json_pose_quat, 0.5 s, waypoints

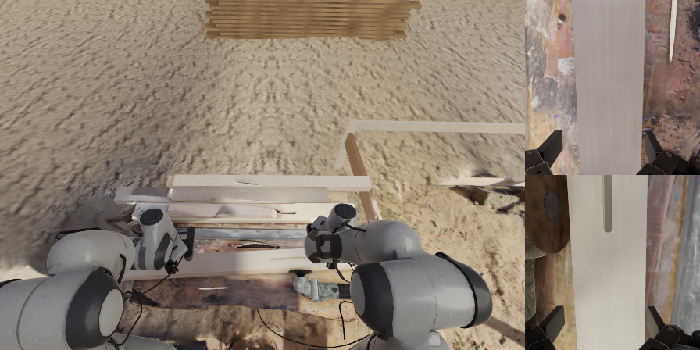R 400 -291 66, 0 0 -100, 100 7 0, 88. L 360 314 82, 0 0 -100, -100 -7 0, 88. Camera -53 -33 1150, 63 1 -78, 3 -100 1
{"right": {"position": [0.400, -0.291, 0.066], "rotation": [0.003, -0.682, -0.731, 0.000], "gripper": 0.088}, "left": {"position": [0.360, 0.314, 0.082], "rotation": [0.002, 0.732, -0.682, 0.000], "gripper": 0.088}}

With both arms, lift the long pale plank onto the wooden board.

{"right": {"position": [0.400, -0.292, 0.067]}, "left": {"position": [0.355, 0.319, 0.072], "rotation": [0.001, 0.731, -0.683, 0.001]}}
